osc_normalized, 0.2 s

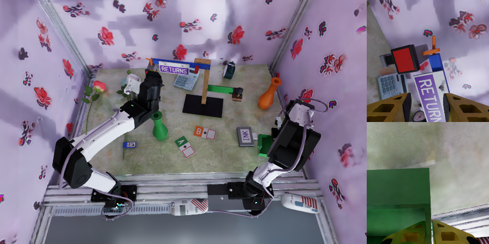R 173 -451 82, -23 -1 -97, -22 -97 6, 3. L 403 110 317, 97 8 -22, 24 -33 91, 31. Camera -188 -22 942, 51 1 -86, -2 -100 -2

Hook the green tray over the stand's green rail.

[0.051, 0.068, 0.020, -0.023, -0.037, -0.136, 1.00, 0.002, 0.116, -0.013, 0.115, 0.054, 0.005, 0.34]
